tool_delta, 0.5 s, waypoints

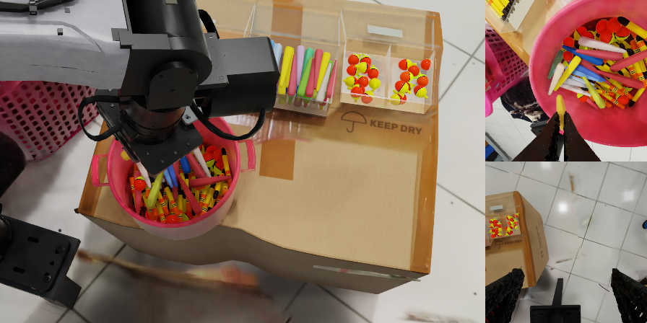R 400 422 258, 15 89 42, 94 -1 -33, 94. L -117 604 286, -25 95 17, 59 29 -75, 7. Camera 720, 0 92 40, 100 0 0

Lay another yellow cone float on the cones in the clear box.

R500500500 L666504477455483448496
